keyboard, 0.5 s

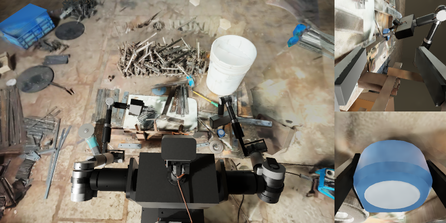R 388 1345 613, 13 93 -33, 93 0 37, 52. L -119 1180 704, 96 27 -2, 27 -96 -1, 40. Camera 1364, -1 86 51, 100 1 0

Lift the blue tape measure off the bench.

R> a1 r14 w5 x41 L> d12 r7 i2 e3 j3 x1
